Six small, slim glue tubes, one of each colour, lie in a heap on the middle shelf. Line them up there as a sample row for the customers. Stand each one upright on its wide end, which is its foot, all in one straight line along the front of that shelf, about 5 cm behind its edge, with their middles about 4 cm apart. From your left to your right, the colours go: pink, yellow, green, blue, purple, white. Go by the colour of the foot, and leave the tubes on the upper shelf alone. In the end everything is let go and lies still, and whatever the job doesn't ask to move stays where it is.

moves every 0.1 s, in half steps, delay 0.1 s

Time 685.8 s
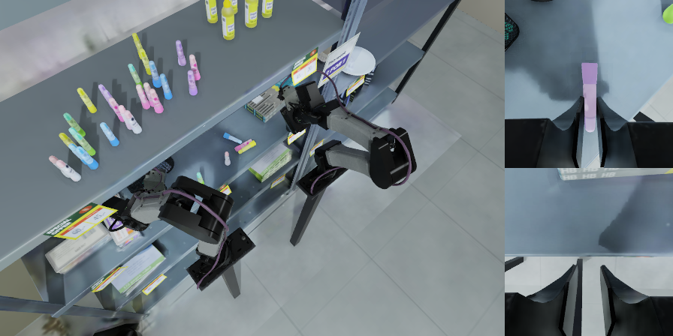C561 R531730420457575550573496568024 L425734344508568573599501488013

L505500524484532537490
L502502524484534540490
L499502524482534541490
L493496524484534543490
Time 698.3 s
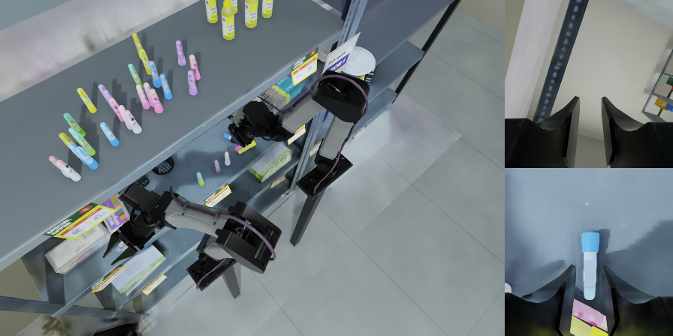C561 R477736411424555535542500591028 L403705291431556454571538441024

R508512500501502499494
R511510500501502499494
R513510498
R513510498
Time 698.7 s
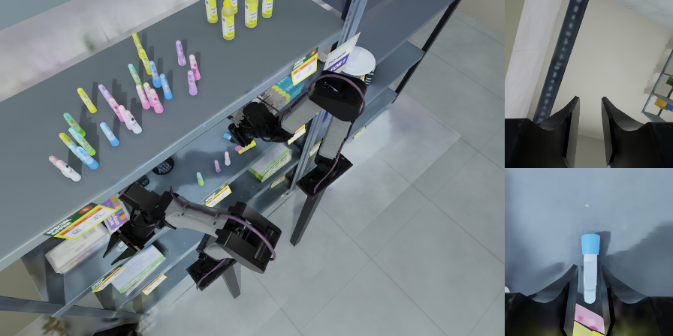C561 R476737412423553536542500591023 L403705291431556454571538441024

R513512498
R511510500
R508508500500500497477
R506504500499500499477
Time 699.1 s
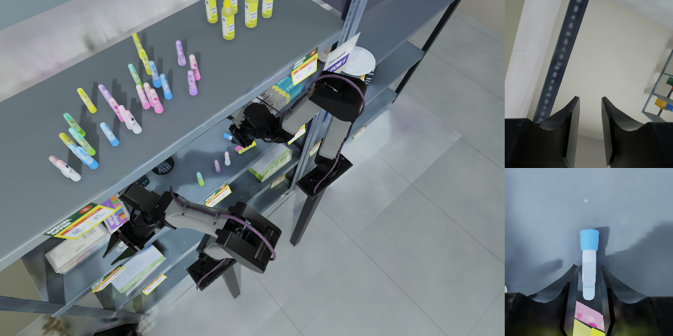C561 R478738411424554536543500590018 L403705291431556454571538441024

R503502500499500499487
R503502500499500499487
R501502499499500499487
R501498499
R501494499
R503486500
R503476500
R501464499
R499454499
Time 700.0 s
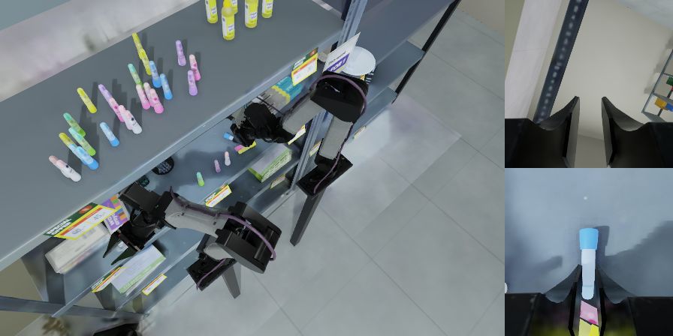C561 R479737411424555536543499590014 L403705291431556454571538441024

R494460500
R493468502
R493480502
R492480503
